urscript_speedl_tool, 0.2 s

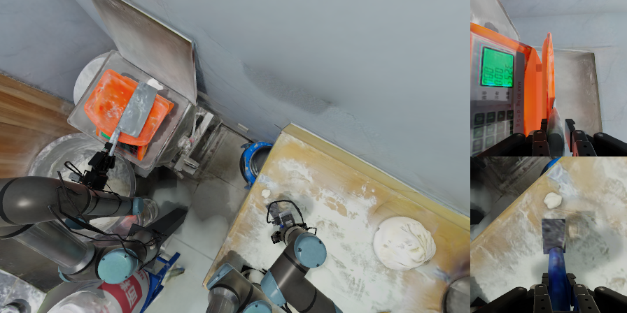R 205 841 -219, 4 99 -9, 94 -1 35, 25. L -474 824 104, 35 4 94, 5 -100 2, 26. Camera 1023, 1 100 8, 100 -1 0

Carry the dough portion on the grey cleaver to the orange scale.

speedl(in_tool([0.001, 0.001, -0.002, 0.00, 0.00, 0.00]), a=5) # right
rq_move(254) # right
speedl(in_tool([-0.004, 0.003, 0.001, 0.00, 0.00, 0.00]), a=5) # left
rq_move(254) # left
